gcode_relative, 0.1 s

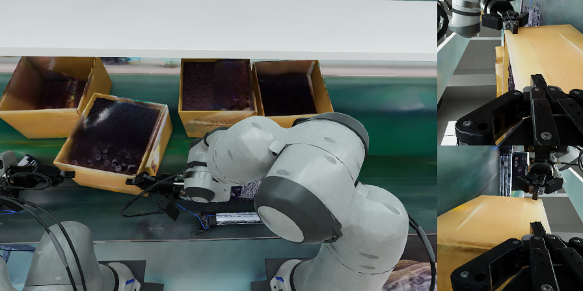R 306 256 145, 14 98 -16, 5 16 99, 0. L 332 458 146, 10 -99 -11, -2 11 -99, 1. Camera -8 -11 942, 50 -4 -87, -2 -100 3

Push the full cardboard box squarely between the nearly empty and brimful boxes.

T1 G91 G1 X-1.2 Y0.8 Z-0.1 A0.0 B0.0 C0.0 S0.3
T2 G91 G1 X-4.4 Y1.5 Z-1.9 A0.2 B0.2 C-0.3 S0.0
